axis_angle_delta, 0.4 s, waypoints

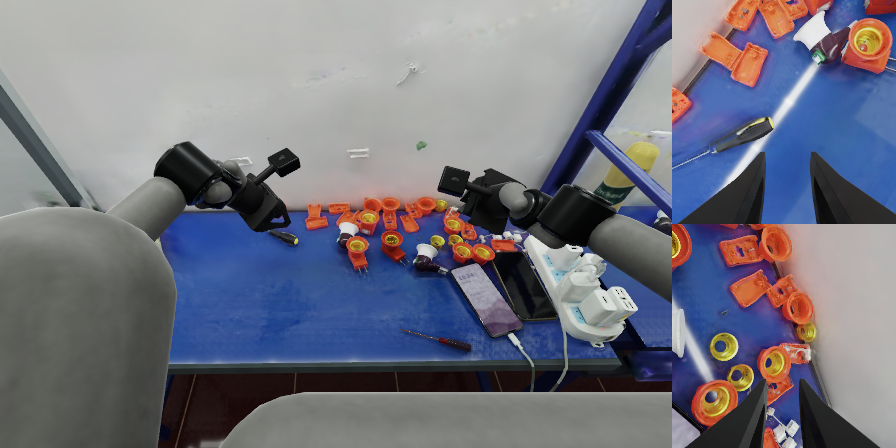R 549 -196 137, 65 22 -73, 75 -35 56, 20. L 527 166 125, 34 -45 -83, -80 -59 -1, 28. Base. Camera 66 60 586, 69 0 -72, 0 -100 0

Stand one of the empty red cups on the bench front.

right position: 0.0 0.0 0.0; rotation: -0.22 0.93 0.31 0.1; gripper: 1.9
left rotation: 0.60 0.03 0.80 0.2; gripper: 2.7
base: 1.9 0.0 0.1
